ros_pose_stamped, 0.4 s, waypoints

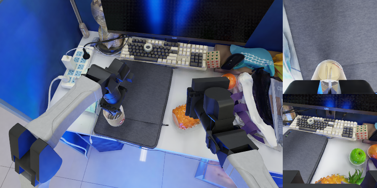R 466 -132 185, 83 21 -52, 25 -97 0, 39. L 406 160 92, 15 -2 -99, -19 -98 -1, 3. Camera 159 -20 763, 47 12 -88, 20 -98 -2
right_pose: {position: {x: 0.4659, y: -0.1318, z: 0.1852}, orientation: {x: -0.864, y: -0.112, z: -0.486, w: 0.061}}
right_gripper: {position: 0.0393}
left_pose: {position: {x: 0.4058, y: 0.1603, z: 0.0919}, orientation: {x: 0.993, y: -0.093, z: 0.076, w: 0.003}}
left_gripper: {position: 0.0030}

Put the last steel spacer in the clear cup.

right_pose: {position: {x: 0.4659, y: -0.1318, z: 0.1853}, orientation: {x: -0.865, y: -0.112, z: -0.486, w: 0.061}}
left_pose: {position: {x: 0.4087, y: 0.1608, z: 0.0803}, orientation: {x: 0.992, y: -0.097, z: 0.075, w: 0.010}}
left_gripper: {position: 0.0000}
